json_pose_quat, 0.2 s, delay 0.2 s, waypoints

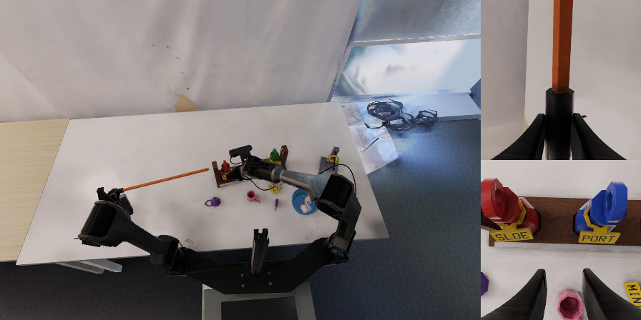R 292 14 146, 40 9 -91, 25 -97 1, 29. L 250 537 119, 90 9 -43, -43 -10 -90, 20. Camera -183 39 1031, 52 -1 -86, -6 -100 -3
{"right": {"position": [0.292, 0.014, 0.146], "rotation": [0.022, -0.970, -0.123, -0.211], "gripper": 0.029}, "left": {"position": [0.250, 0.537, 0.119], "rotation": [0.383, -0.642, 0.552, -0.368], "gripper": 0.020}}

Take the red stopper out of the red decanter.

{"right": {"position": [0.317, 0.059, 0.161], "rotation": [0.029, -0.965, -0.107, -0.238], "gripper": 0.028}, "left": {"position": [0.250, 0.536, 0.119], "rotation": [0.385, -0.641, 0.555, -0.365], "gripper": 0.000}}
